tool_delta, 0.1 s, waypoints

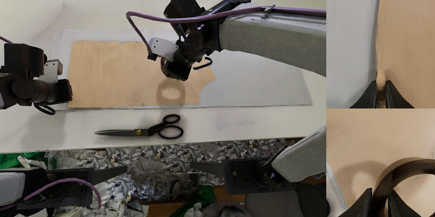R 33 464 266, -33 94 10, 33 2 94, 16. L -317 523 211, -6 94 34, 99 0 17, 8. Camera 555, 2 96 30, 100 -2 0

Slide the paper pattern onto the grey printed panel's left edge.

R501501504499500500484 L500500500500500501492
